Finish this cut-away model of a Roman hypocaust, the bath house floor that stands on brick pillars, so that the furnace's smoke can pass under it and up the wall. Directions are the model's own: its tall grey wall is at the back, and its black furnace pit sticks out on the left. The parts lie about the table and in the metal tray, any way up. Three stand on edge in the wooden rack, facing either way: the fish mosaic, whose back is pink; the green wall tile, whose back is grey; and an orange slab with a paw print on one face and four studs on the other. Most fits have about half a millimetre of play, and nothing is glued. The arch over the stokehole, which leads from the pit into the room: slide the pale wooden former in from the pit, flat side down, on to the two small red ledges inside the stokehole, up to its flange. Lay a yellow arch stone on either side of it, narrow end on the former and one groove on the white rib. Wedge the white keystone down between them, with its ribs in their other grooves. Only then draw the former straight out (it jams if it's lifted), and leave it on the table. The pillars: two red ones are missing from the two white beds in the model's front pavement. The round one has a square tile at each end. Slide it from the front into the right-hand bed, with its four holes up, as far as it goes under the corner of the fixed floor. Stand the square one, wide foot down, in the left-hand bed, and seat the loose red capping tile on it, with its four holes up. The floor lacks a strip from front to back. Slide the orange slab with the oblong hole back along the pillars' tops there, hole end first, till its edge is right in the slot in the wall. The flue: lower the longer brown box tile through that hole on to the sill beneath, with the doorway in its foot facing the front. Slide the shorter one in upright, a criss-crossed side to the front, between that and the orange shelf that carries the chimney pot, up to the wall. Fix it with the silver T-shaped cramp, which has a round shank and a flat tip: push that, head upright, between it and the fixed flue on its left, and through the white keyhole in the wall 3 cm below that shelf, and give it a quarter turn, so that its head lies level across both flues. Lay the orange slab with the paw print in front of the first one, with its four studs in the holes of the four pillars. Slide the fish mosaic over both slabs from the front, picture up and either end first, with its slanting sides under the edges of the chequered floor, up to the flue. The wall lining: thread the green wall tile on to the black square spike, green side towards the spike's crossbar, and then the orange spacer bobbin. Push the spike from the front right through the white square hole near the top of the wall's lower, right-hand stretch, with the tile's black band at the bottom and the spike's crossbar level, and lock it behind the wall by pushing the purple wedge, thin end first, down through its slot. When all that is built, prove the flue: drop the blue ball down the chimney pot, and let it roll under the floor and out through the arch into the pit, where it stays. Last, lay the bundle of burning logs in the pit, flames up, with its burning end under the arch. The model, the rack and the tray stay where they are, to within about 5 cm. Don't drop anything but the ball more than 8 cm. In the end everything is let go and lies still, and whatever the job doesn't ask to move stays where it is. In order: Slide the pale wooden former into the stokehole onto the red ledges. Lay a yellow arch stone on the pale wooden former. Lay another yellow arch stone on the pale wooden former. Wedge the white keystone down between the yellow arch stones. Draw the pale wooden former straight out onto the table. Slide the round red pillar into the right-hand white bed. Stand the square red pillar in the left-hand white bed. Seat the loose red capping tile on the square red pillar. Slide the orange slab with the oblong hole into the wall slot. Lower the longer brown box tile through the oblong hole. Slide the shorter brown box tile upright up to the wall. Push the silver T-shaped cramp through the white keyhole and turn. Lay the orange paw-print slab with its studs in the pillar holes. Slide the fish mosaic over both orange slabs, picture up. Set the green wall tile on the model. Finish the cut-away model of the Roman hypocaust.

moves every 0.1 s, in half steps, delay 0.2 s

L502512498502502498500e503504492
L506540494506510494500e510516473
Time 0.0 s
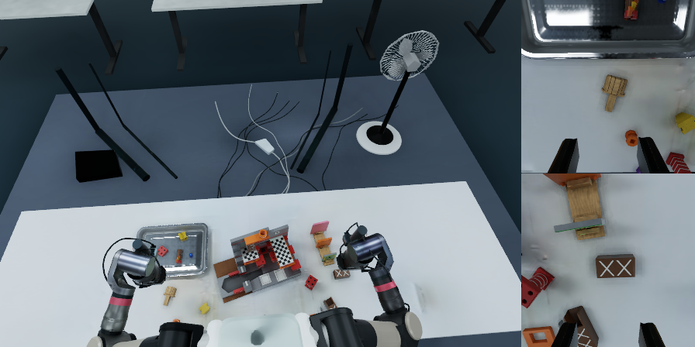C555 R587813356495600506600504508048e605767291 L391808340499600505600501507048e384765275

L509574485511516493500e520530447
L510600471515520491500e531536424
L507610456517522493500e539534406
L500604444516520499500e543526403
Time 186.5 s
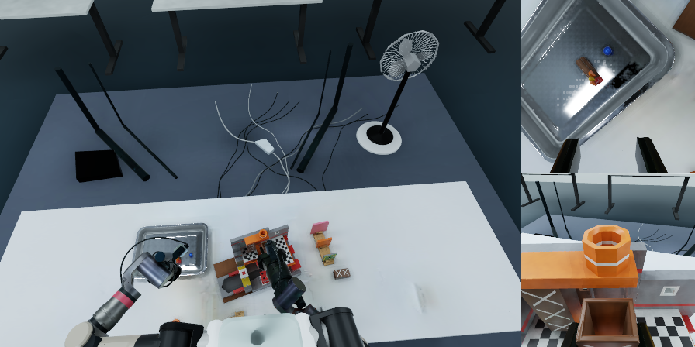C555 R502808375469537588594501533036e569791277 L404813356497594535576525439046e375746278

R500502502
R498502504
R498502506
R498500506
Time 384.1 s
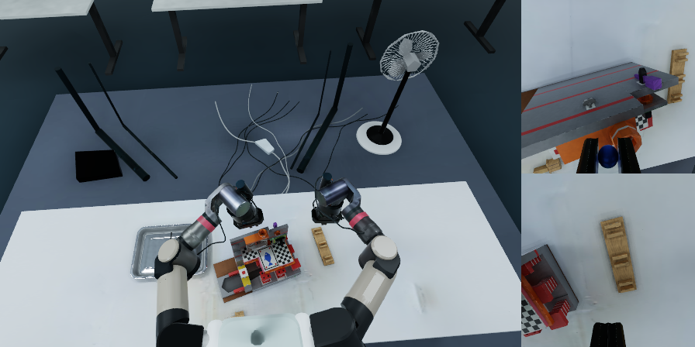C555 R564795396500600499600500499000e590731337 L497787385526596503596473508015e433739339

hold
hold
hold
L502506500e500504500
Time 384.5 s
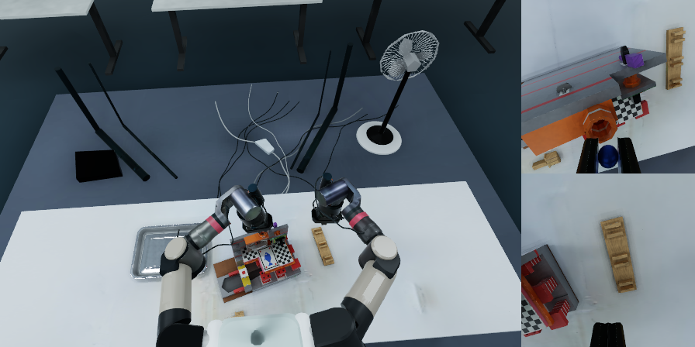C555 R564795396500600499600500499000e590731337 L499787384526597502596474506015e437739340

L502518500e502510498
L502524500e500512498
L500516498e500508498
L500504500
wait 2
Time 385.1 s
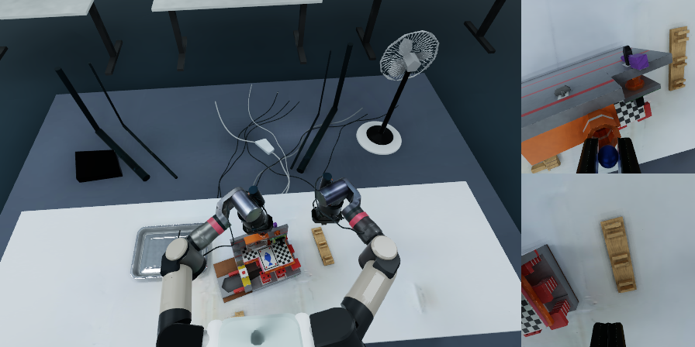C555 R564795396500600499600500499000e590731337 L499790384525597502597475506015e437740340

hold
L500500500500500500514
L500500500500500500510
L500500500500500500508
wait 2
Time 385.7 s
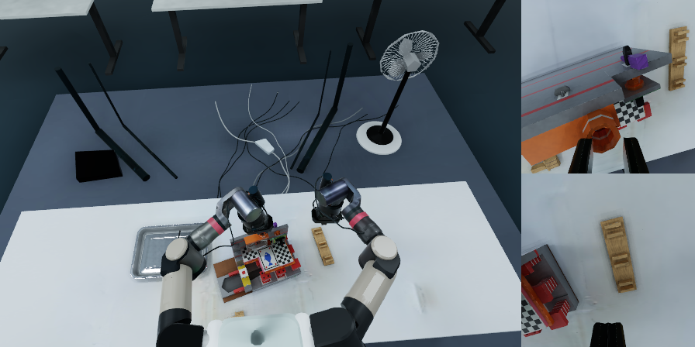C555 R564795396500600499600500499000e590731337 L500790384525597502596474506024e437740340

hold
hold
hold
hold
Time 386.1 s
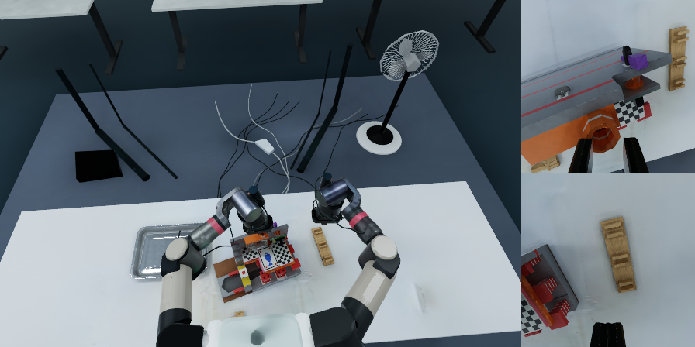C555 R564795396500600499600500499000e590731337 L500790384525597502596474506024e437740340

hold
hold
hold
hold
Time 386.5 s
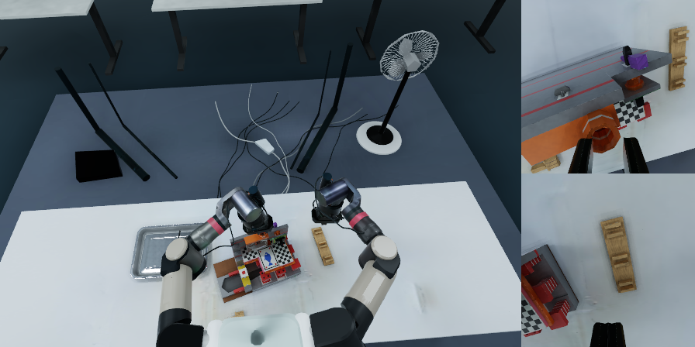C555 R564795396500600499600500499000e590731337 L500790384525597502596474506024e437740340

hold
hold
hold
hold
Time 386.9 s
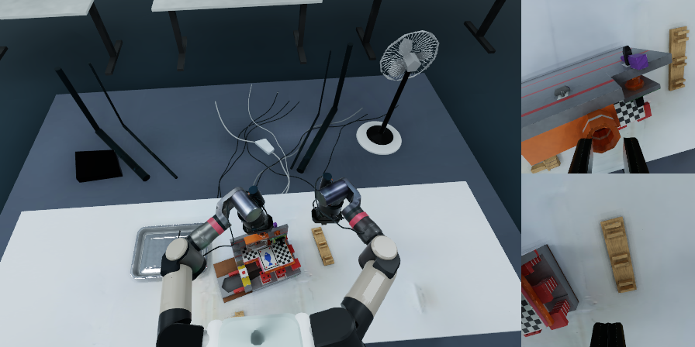C555 R564795396500600499600500499000e590731337 L500790384525597502597474506024e437740340

hold
hold
hold
hold
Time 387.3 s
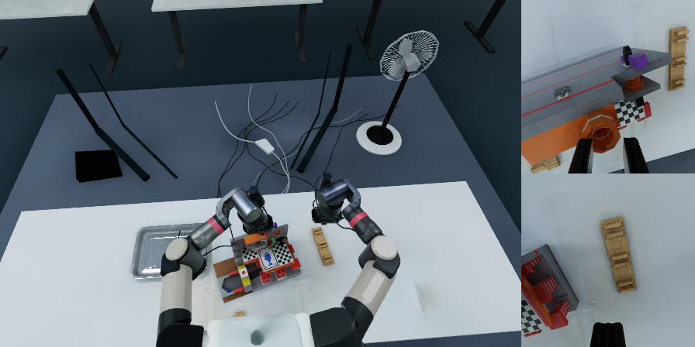C555 R564795396500600499600500499000e590731337 L500790384525597502597474506024e437740340

hold
hold
hold
hold
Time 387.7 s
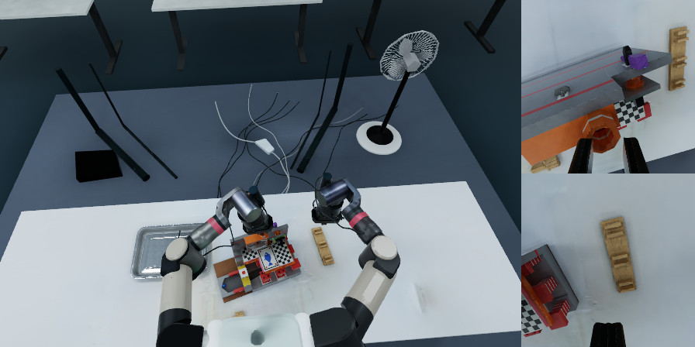C555 R564795396500600499600500499000e590731337 L500790384525597502597474506024e437740340

hold
hold
hold
hold
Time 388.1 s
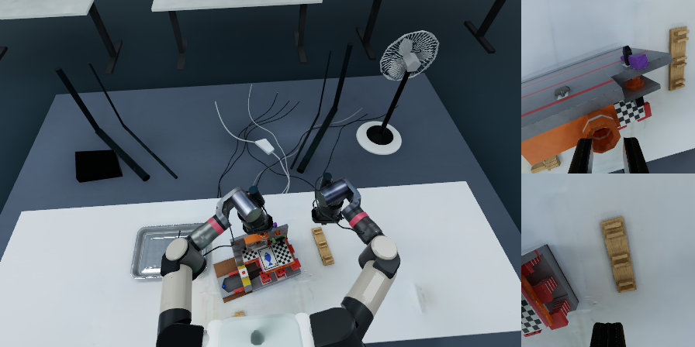C555 R564795396500600499600500499000e590731337 L500790384525597502597474506024e437740340

hold
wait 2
L498460500
L496420500
L500436504
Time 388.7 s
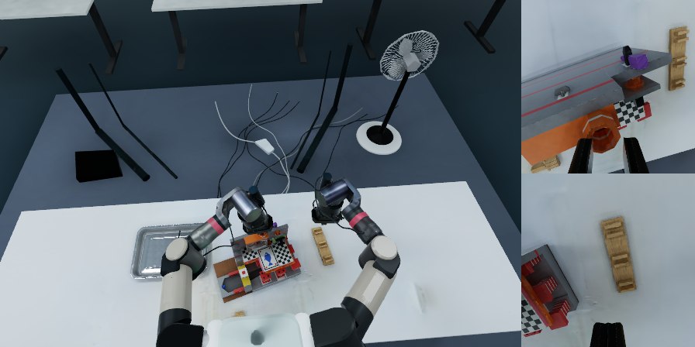C555 R564795396500600499600500499000e590731337 L499788384525597501597475506024e437739340

L500478504
hold
hold
L490508505e492504499
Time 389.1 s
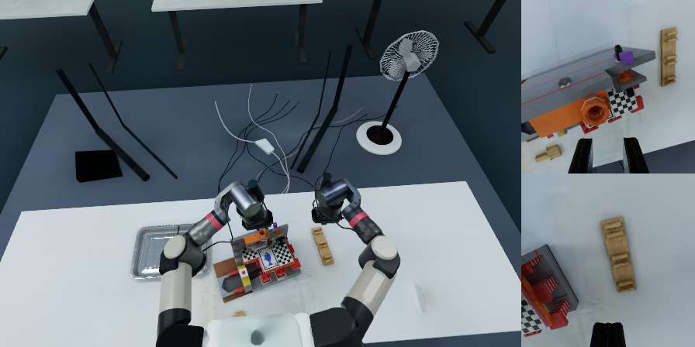C555 R564795396500600499600500499000e590731337 L499780384526597502596474506024e436736340

L464532522500498498500e476514496
L425566539502496498500e453526491
L382600550504494500500e433538483
L344624549506494504500e420544474
L307642541505494508500e412546464
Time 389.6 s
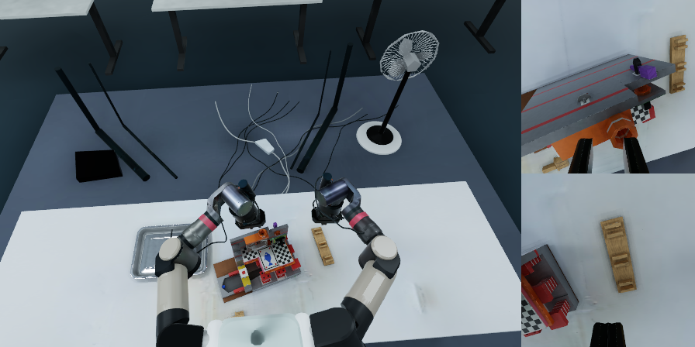C555 R564795396500600499600500499000e590731337 L486791391527596504596473505024e428740338

L280648521507496515500e409544454
L262646497507496521500e410540446
L257634473506498524500e416532442
L269612456504500526500e424522443
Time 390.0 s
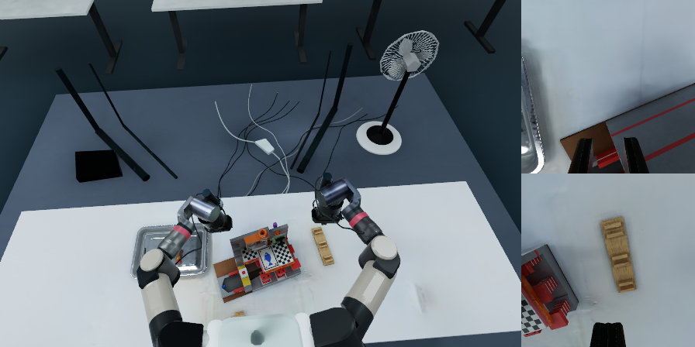C555 R564795396500600499600500499000e590731337 L444820397518598511598481505024e412748330

L299586446502504524500e438514448
L345558451501504520500e455508459
L404532465499502514500e474504474
L463512487e489500489
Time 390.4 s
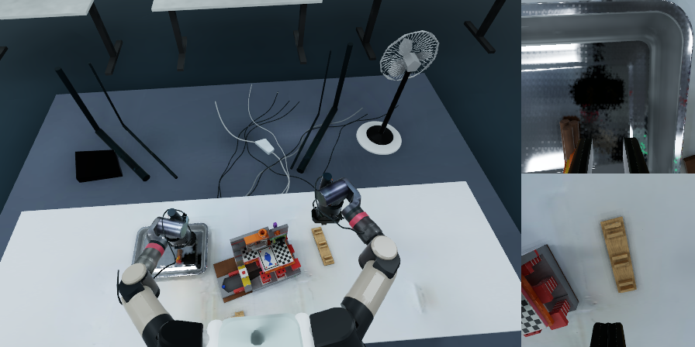C555 R564795396500600499600500499000e590731337 L403838388502599513600498502024e399752321

L492502499
hold
hold
hold
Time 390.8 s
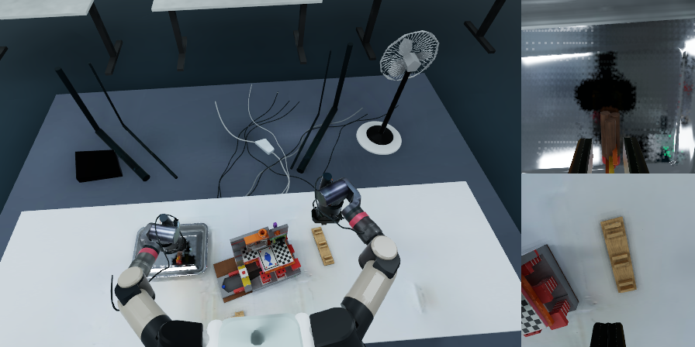C555 R564795396500600499600500499000e590731337 L399840386499599513600500502024e397752319

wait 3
L500508500500500500514
L502516502500500500514
L506522502500500500508
L506518502
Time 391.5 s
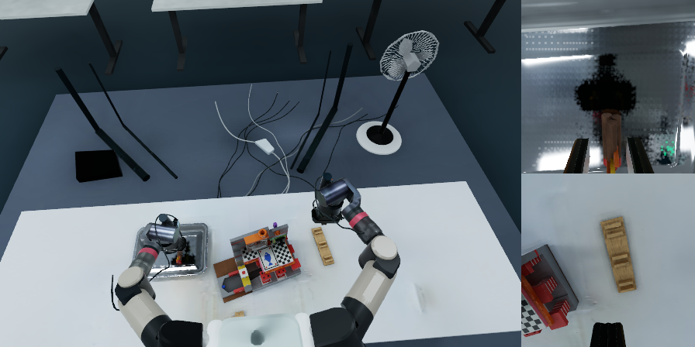C555 R564795396500600499600500499000e590731337 L398841386499599513600501502037e398753319

L502518502
L502518502
L504520502
L504518502
